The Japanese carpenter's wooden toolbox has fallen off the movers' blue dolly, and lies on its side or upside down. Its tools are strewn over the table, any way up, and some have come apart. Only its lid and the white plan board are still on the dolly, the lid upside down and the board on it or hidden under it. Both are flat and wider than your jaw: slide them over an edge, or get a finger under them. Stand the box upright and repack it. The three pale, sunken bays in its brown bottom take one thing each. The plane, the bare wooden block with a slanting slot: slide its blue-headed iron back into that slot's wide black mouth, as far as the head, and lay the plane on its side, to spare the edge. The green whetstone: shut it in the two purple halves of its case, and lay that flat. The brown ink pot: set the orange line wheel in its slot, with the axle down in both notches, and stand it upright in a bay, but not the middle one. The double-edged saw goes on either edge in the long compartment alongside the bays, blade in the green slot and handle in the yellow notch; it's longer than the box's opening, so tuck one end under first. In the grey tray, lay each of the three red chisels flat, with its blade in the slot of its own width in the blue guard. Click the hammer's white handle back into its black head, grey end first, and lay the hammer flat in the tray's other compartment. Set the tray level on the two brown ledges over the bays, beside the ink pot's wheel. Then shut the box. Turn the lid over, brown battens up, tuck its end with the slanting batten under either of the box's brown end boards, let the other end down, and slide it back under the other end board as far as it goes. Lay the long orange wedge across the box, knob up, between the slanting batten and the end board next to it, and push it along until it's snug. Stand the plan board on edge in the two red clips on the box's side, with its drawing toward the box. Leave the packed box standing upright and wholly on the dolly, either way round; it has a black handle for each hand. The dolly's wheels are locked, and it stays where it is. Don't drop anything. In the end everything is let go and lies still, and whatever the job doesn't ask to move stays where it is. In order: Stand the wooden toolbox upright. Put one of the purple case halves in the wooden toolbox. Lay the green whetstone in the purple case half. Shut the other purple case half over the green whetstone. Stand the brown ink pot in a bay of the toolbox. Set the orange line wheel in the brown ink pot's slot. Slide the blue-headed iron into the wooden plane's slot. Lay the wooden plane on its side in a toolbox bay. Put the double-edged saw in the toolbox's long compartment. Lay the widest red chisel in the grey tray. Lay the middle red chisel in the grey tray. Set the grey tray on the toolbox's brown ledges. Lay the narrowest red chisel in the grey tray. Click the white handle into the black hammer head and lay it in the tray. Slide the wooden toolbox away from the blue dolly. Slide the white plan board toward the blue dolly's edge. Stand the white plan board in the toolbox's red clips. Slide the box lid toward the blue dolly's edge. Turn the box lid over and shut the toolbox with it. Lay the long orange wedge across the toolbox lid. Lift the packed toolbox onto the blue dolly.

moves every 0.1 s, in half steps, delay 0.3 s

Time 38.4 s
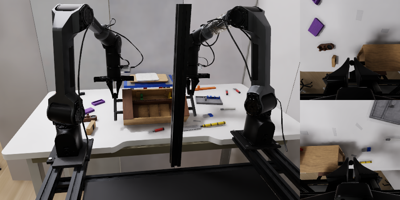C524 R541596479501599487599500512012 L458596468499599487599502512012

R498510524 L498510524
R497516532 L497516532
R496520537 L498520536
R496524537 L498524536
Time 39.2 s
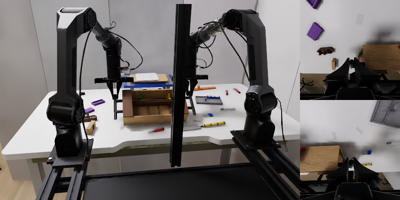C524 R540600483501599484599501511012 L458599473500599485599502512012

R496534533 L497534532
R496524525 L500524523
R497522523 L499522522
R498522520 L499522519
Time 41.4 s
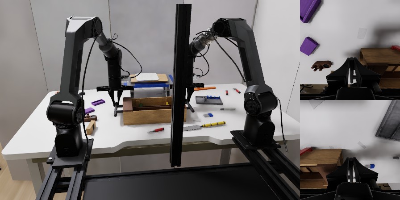C524 R539612492501599485599501512012 L457612482500599485599502512012

hold
R499500498500500500514 L500500500502502499514
R500500500500500500510 L500500500502502499510
R501500497
R500500496 L502498496
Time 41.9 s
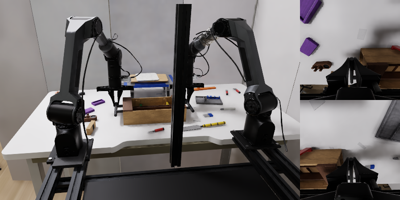C524 R539612492501599486599501512015 L456612482500599486599502512015

R499500494 L502496496
R500498496 L502496499
R498500497 L502496499
hold
R499492498 L502490499
R499486498 L502486499
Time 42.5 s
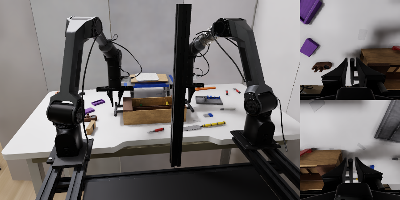C524 R539613493501599486599501511022 L456613482499599487599502511023

R500474500 L501474502
R500464500 L500464504
R497444499 L501446502
R494428501 L500432500
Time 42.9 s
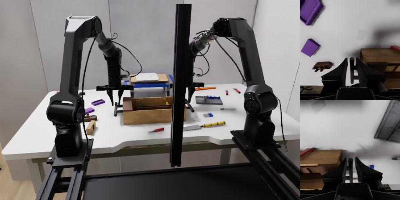C524 R539612493500599487599501511022 L456611482500599488599502511023

R496446500 L501448497
R497468499 L501472497
R497488499 L501490497
R497494499 L499496498
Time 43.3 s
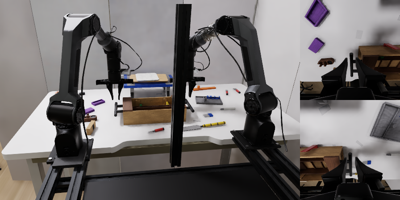C524 R539604493500599487599501512022 L456603483500599488599501511023

R496492500 L500496500
R497492502
R497494502
R497498499
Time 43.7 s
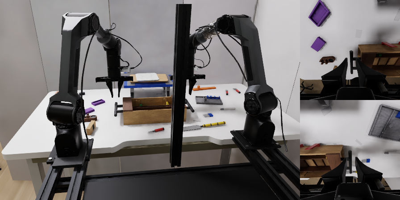C524 R540602493501599486599501512022 L456601483500599488599501511023

hold
hold
hold
R507498496504498500500 L494504506502506499530
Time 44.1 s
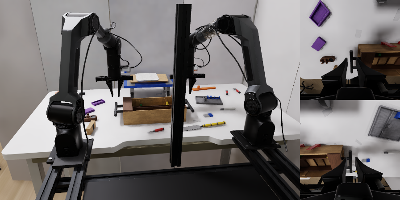C524 R539601493501599486599501511022 L456601483500599488599501511023

R517498493507496500500 L486508512503512498529
R528496484511494503500 L475512521508522498516
R536496482515492503500 L469514530514528496500
R544494479520488502500 L462516538518536494500
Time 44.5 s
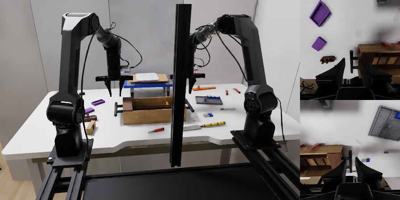C524 R540600493500599487599501511022 L456600483500599488599501510043

R550492478523486503500 L458520543519540493500
R554492478524486505500 L456520544520544495500
R556492477525486504500 L455522542520544495500
R553492476525486504500 L457522541520544495500
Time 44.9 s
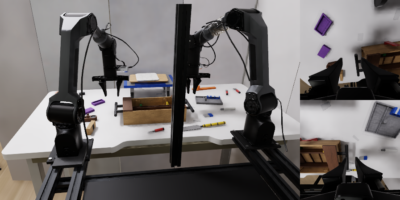C524 R544598488499600494599502515022 L451602487501600493600498495051

R553492476524486502500 L458522543519544493500
R553490476523484503500 L461520544519544493500
R553490476523484503500 L461520544519544493500
R552490474525484504500 L460516546522544494500
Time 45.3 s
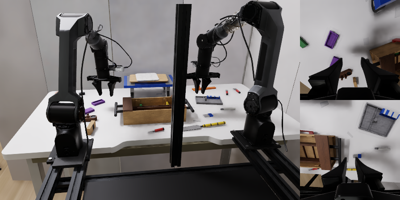C524 R553596483496600506598503522022 L443604494504600502596497471051

R547492477524486505500 L463514547522542494500
R533496485517490502500 L474510538517530497500
R528496488514492501500 L480508533514524496500
R525496488513492502500 L482506529512520497500
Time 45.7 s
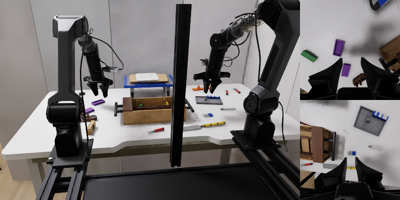C524 R561593477492598518596503529022 L436607500510599509586496449051

R525498488513492502500 L481506527512520497500
R520500491511494503500 L483506526512518497500
R511500496508496502500 L490504519510512497500
R510500497505496501500 L492504518508510498500
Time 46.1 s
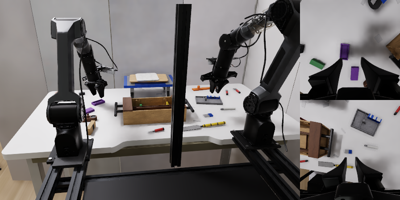C524 R566592475490596525594501534022 L432608504514598513577498437051

R511500496505496501500 L490504519508510498500
R514500492508496502500 L488504519508510498500
R516502491508496502500 L488506519508512498500
R510502494505498501500 L492504514508508498500
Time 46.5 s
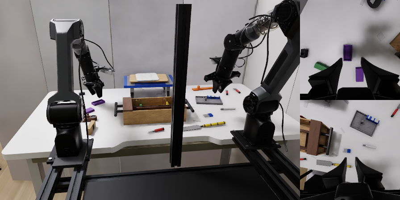C524 R568591474489595528593501536022 L430609506516598515572499431051

R506504499 L497504511506504499500
R503504501 L499502510
R501504502 L500502507
R501504502 L500502507
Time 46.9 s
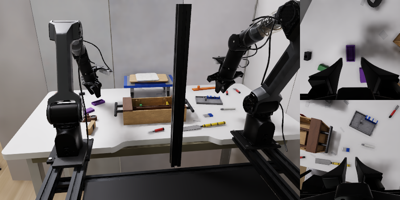C524 R570590472487594530593501537022 L429609508518597517568500427051

R501504502 L500502507
R501504502 L499502505
L499504503
hold
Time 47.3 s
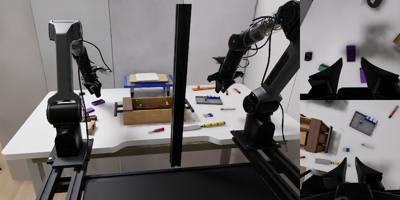C524 R570590472487594530593501537022 L429609508518597517568500427051

hold
hold
hold
L507516500
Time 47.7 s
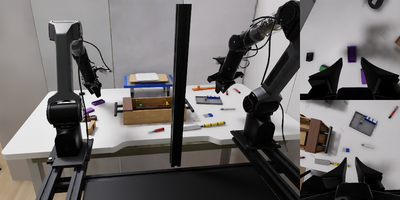C524 R570591472487594531593501537022 L428610509518596519568501427051

L511530503
L515536505
L514526504
L514520504
L512516505
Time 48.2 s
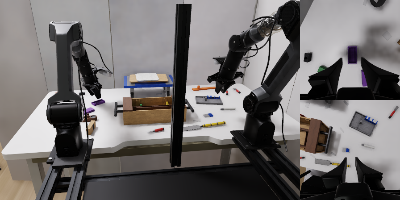C524 R570591472487594531593501537022 L428612509518597519569501427051

L509518504
L511518503
L511516503
L511516503
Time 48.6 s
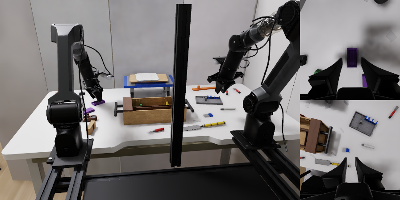C524 R570591472487594531593501537022 L429616510518597519569501428051

L508514502
L508508502
L507504500
L507500500
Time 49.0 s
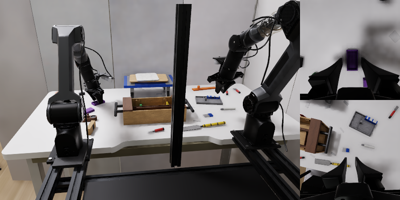C524 R570591472487594531593501537022 L430619510518597519569501428051

L507500500
L507500500
L507500500
L504500500
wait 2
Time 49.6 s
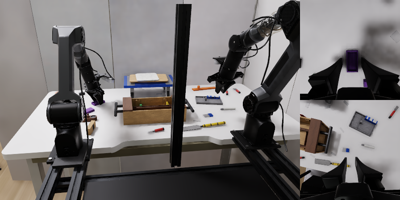C524 R570591472487594531593501537022 L431620510518597519569501427051

L500500500500500500460
L500500500500500500460
L500500500500500500464
L500500500500500500470
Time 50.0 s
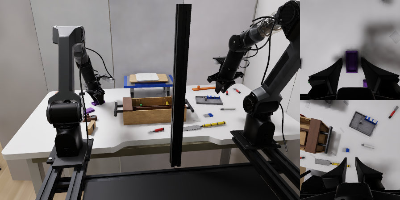C524 R570591472487594531593501537022 L431620510518597519568501427044

L500500500500500500470
L500500500500500500470
hold
hold
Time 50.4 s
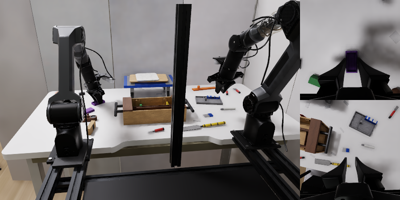C524 R570591472487594531593501537022 L431620510518597519568501427031

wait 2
L502478499
L503456498
L526436485500490500490
L547422473500482500490
L563430461498476501490
L567444456497474499490
L564452456497472499490
L544464468498478501490
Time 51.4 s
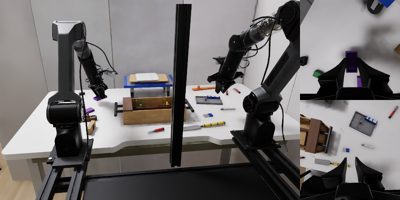C524 R570591472487594531593501537022 L436611509517596521573502431031

L542464473501478502490
L548460472503476501490
L557456467503472501490
L543462475503478501490
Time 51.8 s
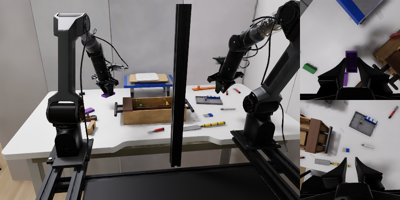C524 R570591472487594531593501537022 L447605501515597520581500441031

L543466475503476501490
L550468471503474501490
L561466462503470501490
L546472471503476501490
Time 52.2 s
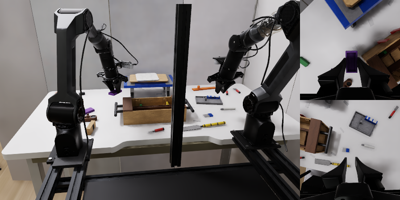C524 R570591472487594531593501537022 L456600496512597522588500452031

L546482471503476501490
L550490466501474502490
L562492459500468500490
L546492471501476502490
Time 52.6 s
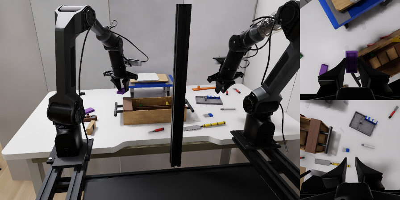C524 R570591472487594531593501537022 L466596491509597524593501464031

L546496471501474502490
L550502466501474502490
L560506460500468500490
L545508469499476503490
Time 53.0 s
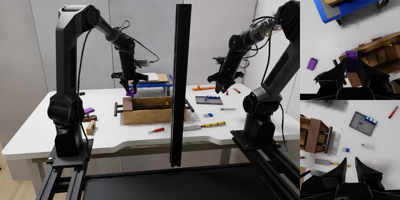C524 R570591472487594531593501537022 L476596485505597525597501477031

L542512469499474503490
L551510468499472503490
L561510465501468502490
L546504476501476502490
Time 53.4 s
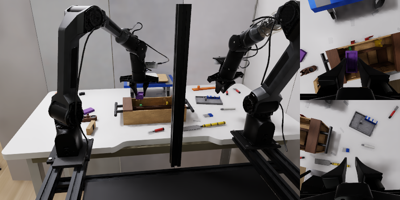C524 R570591472487594531593501537022 L486597479502597526600500491031

L532522484502480503490
L523536489502486503490
L518544492502486503490
L518536494501490502490
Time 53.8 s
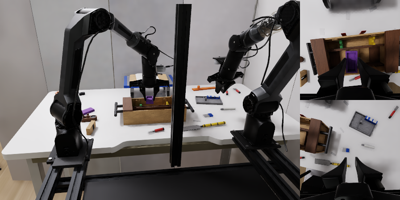C524 R570591472487594531593501537022 L496600473499597526600500504031

L512532500503494501490
L505526504
L501522506
L499520505
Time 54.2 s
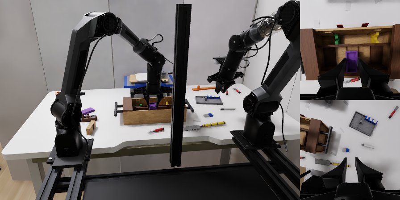C524 R570591472487594531593501537022 L498607470495597524599502511031

L499518505
L500516504
L500516504
L500516504
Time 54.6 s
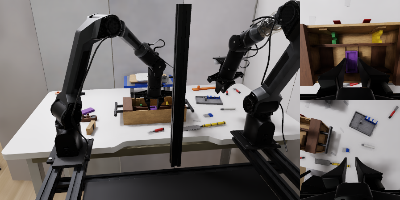C524 R570591472487594531593501537022 L499611470495597525599502512031

L498510504
L498504504
L498500504
L499498505
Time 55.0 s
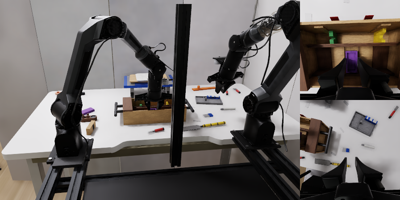C524 R570591472487594531593501537022 L499614470495597525599502512031

L499498505
L498500504
L499500503
hold
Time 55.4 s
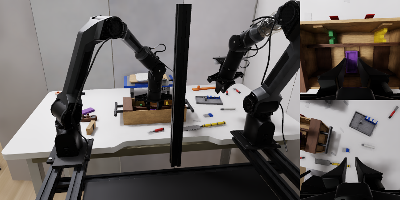C524 R570591472487594531593501537022 L499614470495597525599502512031

hold
hold
hold
hold
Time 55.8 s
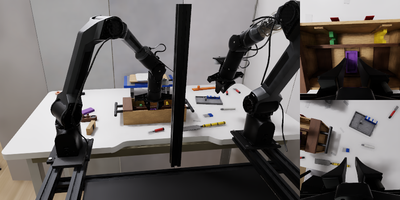C524 R570591472487594531593501537022 L499614470495597526599502512031

L501498502
L501498506499498498490
L501498506
L503500505
L503502505
L503502505
L505502504
L505502504
L503504505
L503506505
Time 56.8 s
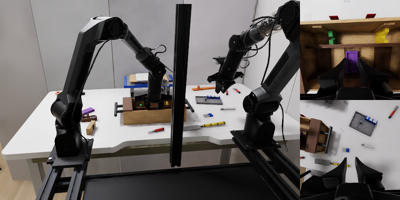C524 R570591472487594531593501537022 L499615470495597525599503511031

L503508505
L500510504
L500510504
L500510504
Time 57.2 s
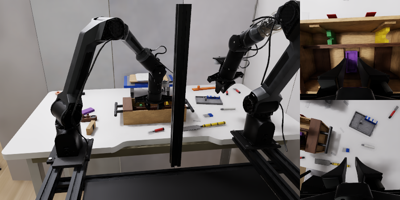C524 R570591472487594531593501537022 L499616470495597525599502511031

L498508504
L497506502
L497502502
L497500502
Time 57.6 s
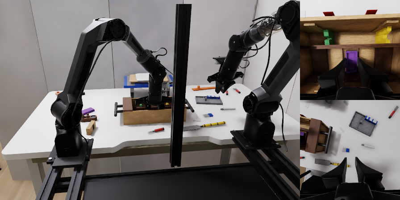C524 R570591472487594531593501537022 L500618471496597525599501512031

L497500502
L497502502
L497502502
hold
hold
hold
L497500499500498500514
L497500499500498500506
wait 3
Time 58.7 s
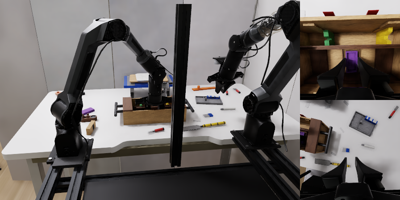C524 R570591472487594531593501537022 L500618471496597526599501512033

hold
hold
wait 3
L500496500
L500492500
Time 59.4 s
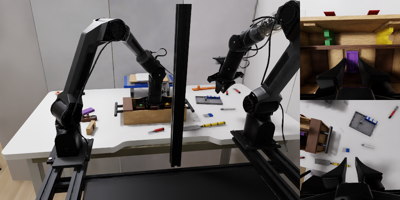C524 R570591472487594531593501537022 L500618471496597526599501513034

L499486498
L499480498
L502470499
L503460498
L504444500
L507436500
L510448501
L510466501
L509480499
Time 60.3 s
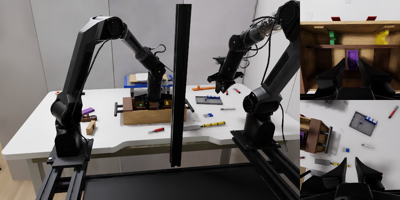C524 R570591472487594531593501537022 L499614471495597526599501514035

L509484499
L510484501
L508488502
L505492501
